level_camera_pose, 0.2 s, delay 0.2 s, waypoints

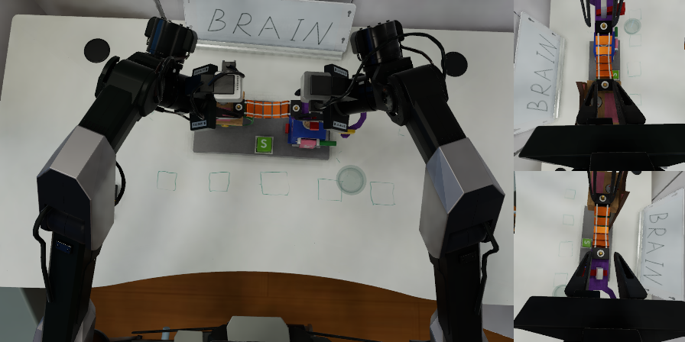R 81 773 252, -71 69 9, 3 -10 100, 42. L -39 779 252, 69 72 4, -3 8 -100, 30. Camera 951, 0 99 17, 100 0 0
R520693313429569509503490600042 L490695313569572504497508400030

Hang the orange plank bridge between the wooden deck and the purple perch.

R520693313429570508502491600043 L490695313569572504497508400000
